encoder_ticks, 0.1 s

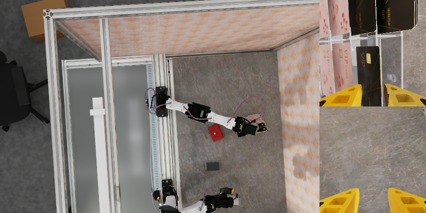R joints 5 79 51 -16 6 5, 385 -291 157, 72 -5 -69, -6 -100 1, 32. L joints -18 128 111 -46 5 -33, 499 92 99, 37 -24 -90, 12 -95 30, 24. Camera -54 286 2000, 2 -1 -100, 100 -7 2
2099,2945,2626,1869,2118,2111,32,1847,3507,3310,1525,2104,1676,24

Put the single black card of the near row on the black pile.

2100,2946,2635,1867,2119,2111,32,1847,3507,3310,1525,2104,1676,23
